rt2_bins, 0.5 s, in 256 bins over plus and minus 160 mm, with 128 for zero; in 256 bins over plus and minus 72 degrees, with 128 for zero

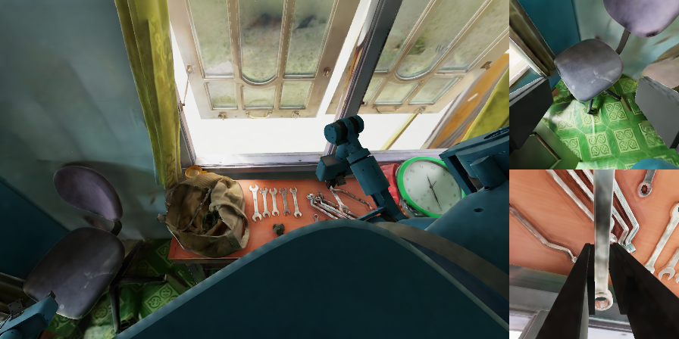R 360 -583 112, 0 0 -100, 29 96 0, 12. L 531 429 68, 73 3 -68, 3 -100 -2, 72. Base. Head -33 50. Camera 53 -34 874, 54 -35 -77, -54 -84 0

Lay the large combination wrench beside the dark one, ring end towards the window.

0 123 143 122 127 128 122 255 128 128 128 128 128 128 0 128 128 128 128 128
